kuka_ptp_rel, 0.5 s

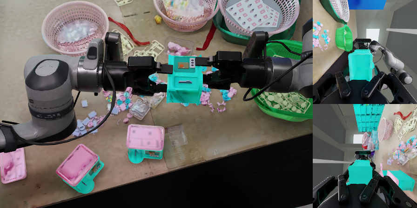R joints -18 6 -8 -149 85 86 -66, 443 -211 267, 34 94 1, 0 1 -100, 74. L joints 45 72 -78 -122 -34 139 30, 431 -148 268, -34 -94 0, 1 0 100, 88. Camera 67 -2 955, 41 -12 -90, -27 -96 0

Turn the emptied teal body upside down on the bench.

R: PTP_REL {A1 -1.28, A2 -0.98, A3 -1.61, A4 1.35, A5 -5.44, A6 4.15, A7 0.57}
R: GRIP(34.0)
L: PTP_REL {A1 3.72, A2 -5.00, A3 0.73, A4 -0.93, A5 1.11, A6 -3.34, A7 -5.13}
L: GRIP(88.3)
